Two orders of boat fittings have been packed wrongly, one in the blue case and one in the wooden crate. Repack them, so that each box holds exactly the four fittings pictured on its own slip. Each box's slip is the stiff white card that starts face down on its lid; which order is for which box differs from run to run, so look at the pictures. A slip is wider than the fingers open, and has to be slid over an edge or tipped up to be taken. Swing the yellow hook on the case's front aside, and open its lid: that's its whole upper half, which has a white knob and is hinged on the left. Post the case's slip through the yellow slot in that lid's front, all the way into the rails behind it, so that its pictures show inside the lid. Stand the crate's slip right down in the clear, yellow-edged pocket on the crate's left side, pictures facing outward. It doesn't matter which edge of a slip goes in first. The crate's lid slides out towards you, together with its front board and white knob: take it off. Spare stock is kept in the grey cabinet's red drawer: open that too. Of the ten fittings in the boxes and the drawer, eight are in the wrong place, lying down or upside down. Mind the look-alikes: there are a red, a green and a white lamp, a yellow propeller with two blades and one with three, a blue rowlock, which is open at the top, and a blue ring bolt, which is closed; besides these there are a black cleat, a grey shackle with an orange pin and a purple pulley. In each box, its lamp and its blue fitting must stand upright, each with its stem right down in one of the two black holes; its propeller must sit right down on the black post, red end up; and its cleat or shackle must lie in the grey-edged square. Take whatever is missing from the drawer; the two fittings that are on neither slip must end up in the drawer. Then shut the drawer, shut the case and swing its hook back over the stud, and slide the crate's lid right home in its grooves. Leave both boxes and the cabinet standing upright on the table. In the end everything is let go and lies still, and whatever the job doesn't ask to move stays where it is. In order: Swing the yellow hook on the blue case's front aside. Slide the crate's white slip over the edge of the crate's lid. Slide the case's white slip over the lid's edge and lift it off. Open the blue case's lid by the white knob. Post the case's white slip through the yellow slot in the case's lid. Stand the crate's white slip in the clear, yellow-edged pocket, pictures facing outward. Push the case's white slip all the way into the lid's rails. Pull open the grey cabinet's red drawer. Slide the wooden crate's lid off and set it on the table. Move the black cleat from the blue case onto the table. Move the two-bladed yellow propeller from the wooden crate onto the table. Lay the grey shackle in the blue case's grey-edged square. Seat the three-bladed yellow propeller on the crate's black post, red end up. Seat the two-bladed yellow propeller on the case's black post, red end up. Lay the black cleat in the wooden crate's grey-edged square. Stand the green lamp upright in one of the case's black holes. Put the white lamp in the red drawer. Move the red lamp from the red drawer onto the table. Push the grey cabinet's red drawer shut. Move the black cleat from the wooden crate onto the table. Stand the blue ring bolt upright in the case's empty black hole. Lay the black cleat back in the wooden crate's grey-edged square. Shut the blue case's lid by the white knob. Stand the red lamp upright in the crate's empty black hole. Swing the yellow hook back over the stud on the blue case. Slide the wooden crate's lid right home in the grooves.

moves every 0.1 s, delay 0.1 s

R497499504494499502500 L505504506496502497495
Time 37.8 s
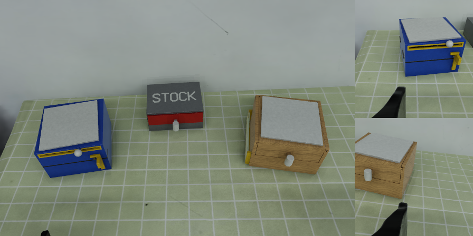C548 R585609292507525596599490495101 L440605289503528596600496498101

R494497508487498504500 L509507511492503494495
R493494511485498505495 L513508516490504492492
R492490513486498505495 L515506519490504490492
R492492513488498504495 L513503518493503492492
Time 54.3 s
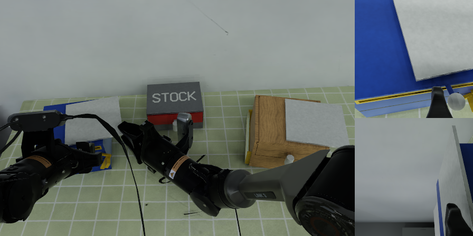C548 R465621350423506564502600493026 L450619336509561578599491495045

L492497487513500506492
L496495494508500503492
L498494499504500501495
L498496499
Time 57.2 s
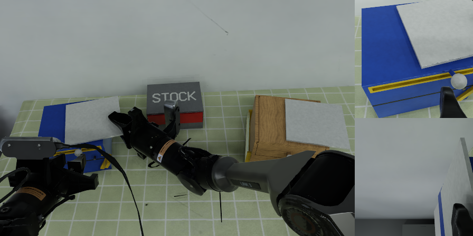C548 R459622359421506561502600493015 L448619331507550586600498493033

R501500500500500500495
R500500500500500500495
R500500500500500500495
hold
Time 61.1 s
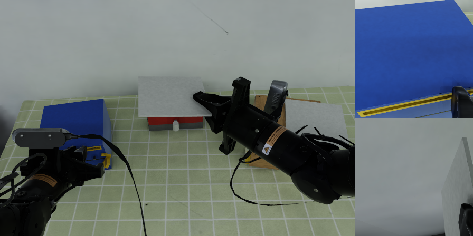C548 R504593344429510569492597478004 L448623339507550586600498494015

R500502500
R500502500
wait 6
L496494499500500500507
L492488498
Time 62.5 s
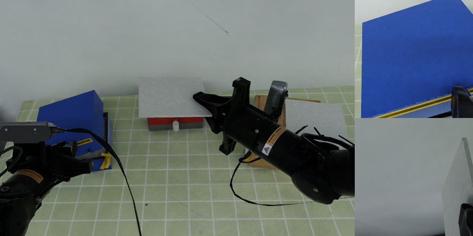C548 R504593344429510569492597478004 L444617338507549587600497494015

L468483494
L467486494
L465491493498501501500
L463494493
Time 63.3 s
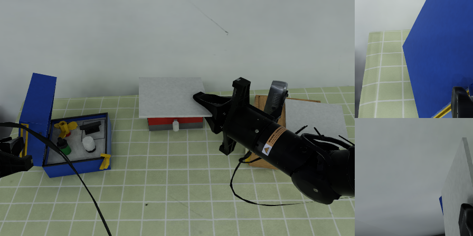C548 R504593344429510569492597478004 L422610335507549587600498493015

L468516494
L470518495
L476518496
L482517496
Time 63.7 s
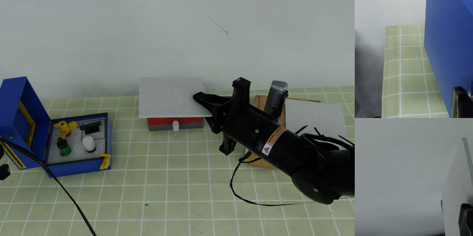C548 R504593344429510569492597478004 L411614333507549587600498493015

L490511497
L496506499
L499503499
L500503499
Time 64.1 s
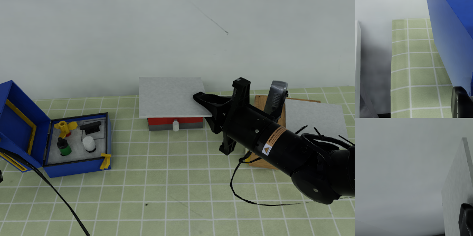C548 R504593344429510569492597478004 L408617332507549587600497494015

L500503499
L500502499
L501502500499501501517
L501502500499501501518
L500501500499500501510
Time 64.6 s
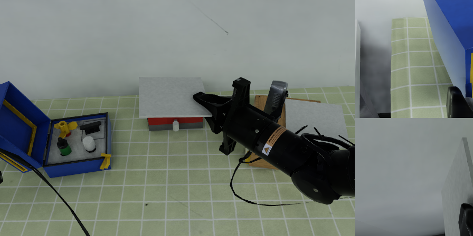C548 R504593344429510569492597478004 L408617332507550587600497493027

hold
hold
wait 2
L498495492
L499490483
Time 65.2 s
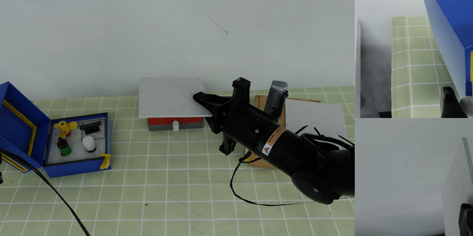C548 R504593344429510569492597478004 L408618332507550586600498493032

L499488478
L501489476
L503493484
L504496491
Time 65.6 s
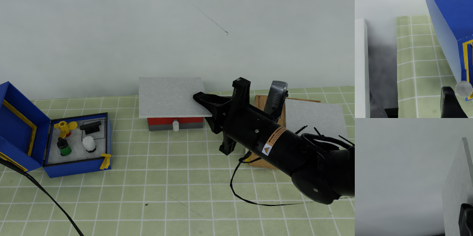C548 R504593344429510569492597478004 L406614326505551586600500494032

L514497497502507502500
L523495500503512507500
L534493502505519513500
L541491503507522516500
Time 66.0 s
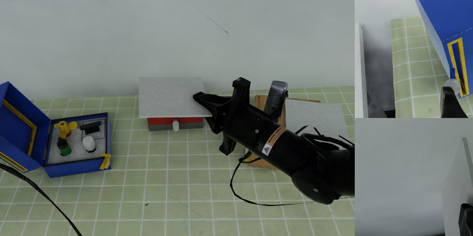C548 R504593344429510569492597478004 L409613325509550586599505487032

L548490504509526518500
L552488504511529520500
L556485504514531521500
L559483504516532522500
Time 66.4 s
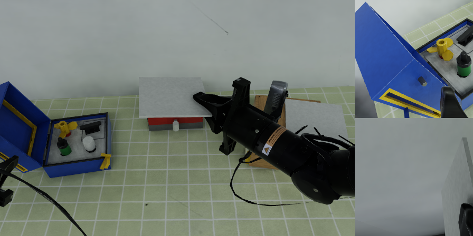C548 R504593344429510569492597478004 L424610327524546586588528461032

L561481503519533523500
L562480503521533522500
L561476502524532521500
L560474502526532520500
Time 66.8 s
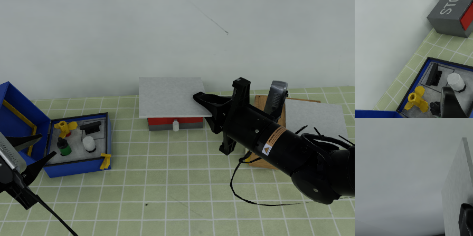C548 R504593344429510569492597478004 L444606328545539580556558441032

L560472501529531520495
L560472500530530519495
L560474499531528517500
L560474498532527516500
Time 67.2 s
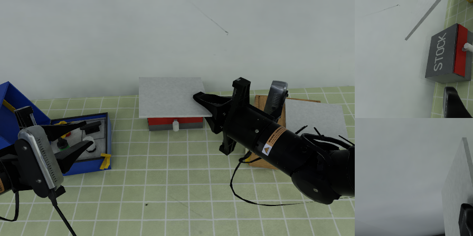C548 R504593344429510569492597478004 L461599328562530572521582447028

L552478497528522513500
L543480497525517510500
L526487498515510505500
L512493499507505501500
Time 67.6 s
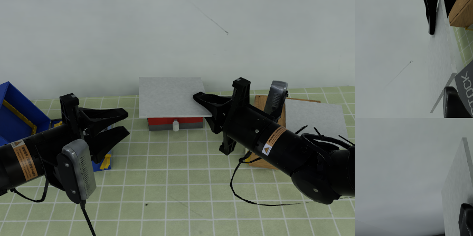C548 R504593344429510569492597478004 L479593327576522561492597475028

L504496500
L502497500
L502498500
L502498499
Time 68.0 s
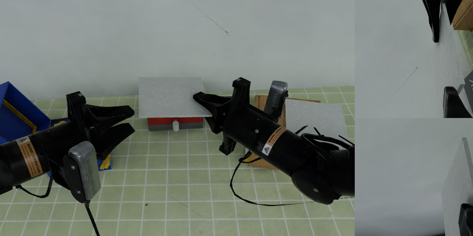C548 R504593344429510569492597478004 L481592327578520559489598482028

L502498499
hold
hold
hold
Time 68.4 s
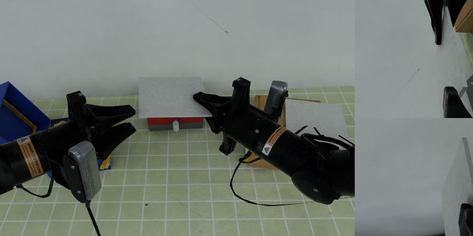C548 R504593344429510569492597478004 L482592327579519559490598482028

hold
hold
L507502507
L515504514499501501500
L520505519
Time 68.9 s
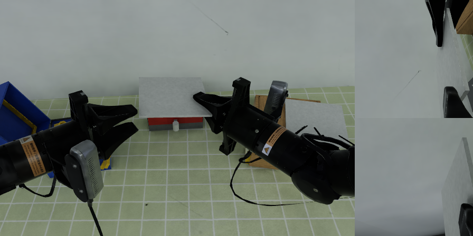C548 R504593344429510569492597478004 L482592327579518558491598482028

L520506521
L512505515
L504503509
L499502505
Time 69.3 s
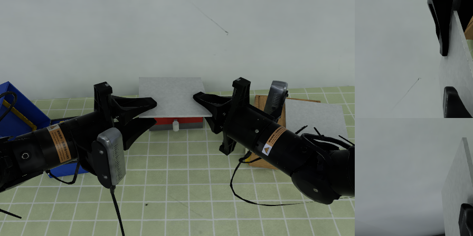C548 R504593344429510569492597478004 L490593332580519557491598481028

L498502503
L498502503
L498502503
L499501502
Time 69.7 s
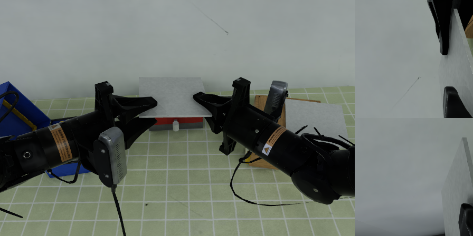C548 R504593344429510569492597478004 L490593332580519557490598481028

hold
L500500501501500500495
L500500500501500500495
L500500500501500499492
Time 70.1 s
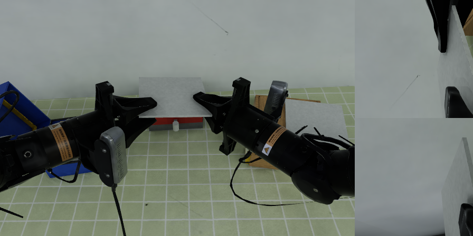C548 R504593344429510569492597478004 L489594333579520558489598481024

L500499499500500499492
L500500499500500499492
L501500498500500499493
L501500498500501499494
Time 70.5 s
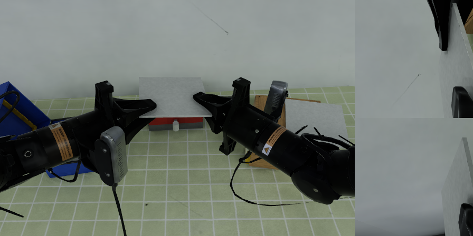C548 R504593344429510569492597478004 L489594333579520558489598482014

L501501498499501500495
L500501498499501500495
hold
hold
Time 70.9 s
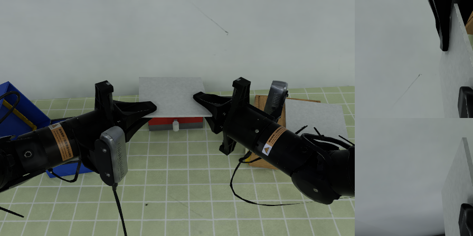C548 R504593344429510570492597478004 L489593333579519558490598482004

hold
L500500499500500500506
hold
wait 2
R500500500500500500522
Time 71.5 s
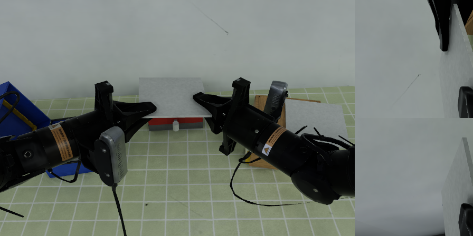C548 R504594344429510569492597478004 L489594333579519558490598482004

R500500500500500500522
R500500500500500500513
L500498500
R510499491 L500498501
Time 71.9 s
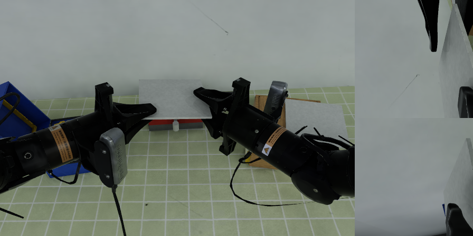C548 R504594344429510569492597478025 L489594333579520558490598481004

R519499481 L500498501
R528500476504500495500 L500498501
R531497475509500491500 L500498501
R529501484518500481500 L500498501
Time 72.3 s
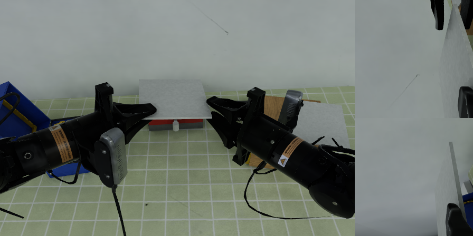C548 R511596339430513570495597478025 L489594333579520558490598481004

R526505492524500473500
R524507498528500467500
R524508499528500465500
R525509498528499465500 L488506495490497494500
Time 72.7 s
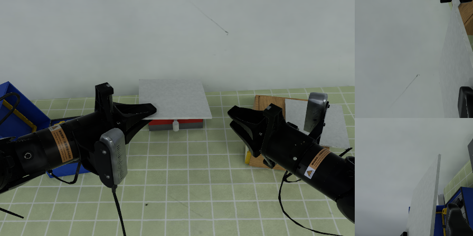C548 R520600337435516574524597500025 L489594333579520558489598481004

R525509498528499464500 L476513489481493489500
R525509497527498464500 L462519481471488483500
R525510496527498463500 L454523477467485480500
R526510495526498463500 L451521474467482478500
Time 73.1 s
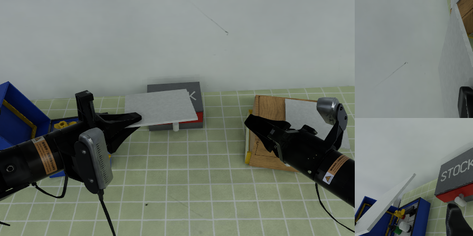C548 R529606337441519579560576526025 L481597329576521561504592462004

R527510495526498462500 L450519472468480477500
R527510495525497462500 L452517471470478476500
R527510494524497462500 L454517471472476476500
R526510494523497462500 L456517472474474475500
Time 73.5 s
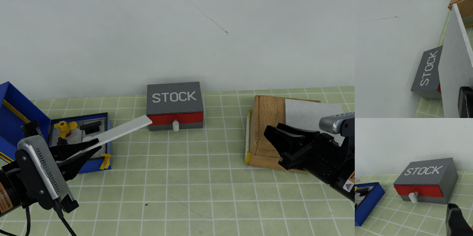C548 R539612336448521583583535544025 L464601321565525571538570440004

R526510493522497462500 L457518473475473474500
R527510493522496461500 L458518475477472473500
R527510493521496460500 L460518477479471473500
R527511493520496460500 L460518479481470473500
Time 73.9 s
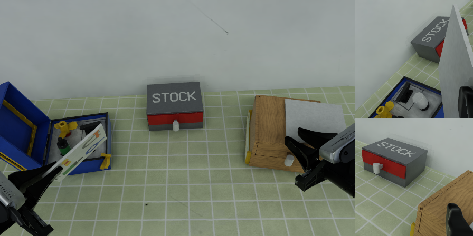C548 R550617335455522586586486549025 L449604314547529583574539445004

R527511493519496460500 L459518481483469472500
R527511493518496460500 L456518483485469471500
R527512493516495460500 L454517484486469471500
R528513494515495459500 L451515485488470471500
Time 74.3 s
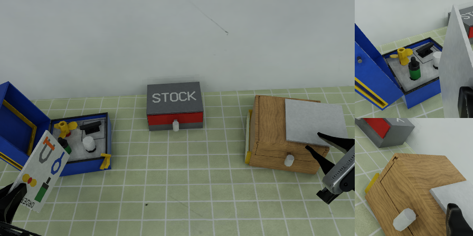C548 R562621334461522590567439543025 L434608309524532591596506472004

R528514494514495459500 L449515485489470470500
R529514494513496459500 L454513487491475474500
R530513495513496459500 L459511490493480479500
R527511496510496464500 L474510493494488487500
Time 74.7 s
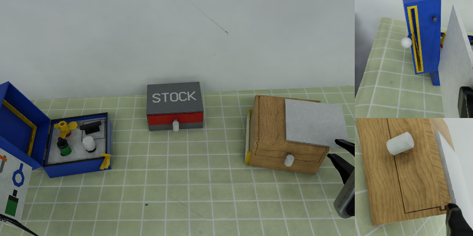C548 R574624334468523592528410533025 L417610305505536593597476504004

R523509496508496469500 L486509495496494493500
R512507496504497481500 L494508497497498496500
R504505497502498491500 L497507498497499498500
R499503497 L498505498497499498500
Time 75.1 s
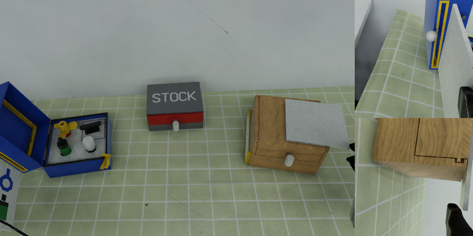C548 R582626334473524593496403524025 L412611304502538592594468511004

R498502498 L499505498
R498502498 L498505498
R498502498 L499503499
R498502498 L499502499
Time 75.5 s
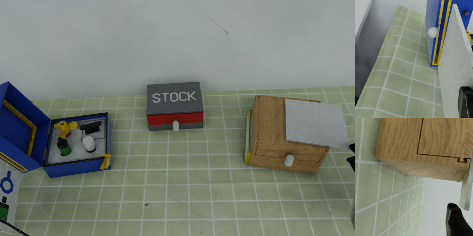C548 R582626334473524593494403524025 L412612304502540592594467512004

R498501498
hold
hold
hold
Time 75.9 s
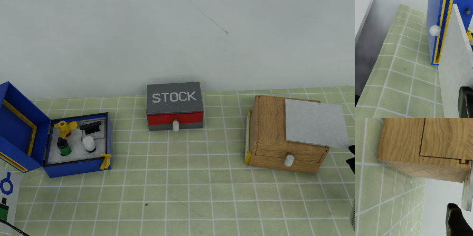C548 R582626333472524593495403524025 L412613304502540591593467513004

hold
R498500505 L499500505500500500490
R496501511499499501500 L498501509
R495500517 L497501512
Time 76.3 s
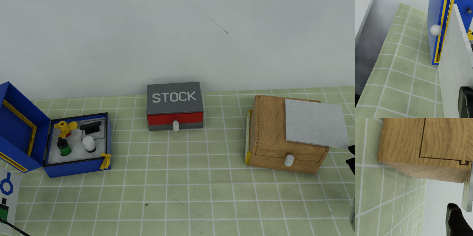C548 R581627333472525593496403524025 L412613304502541591593467513004

R496499523 L496500513
R497499524 L497499509
R499499525 L497498505
R501500518 L499498503
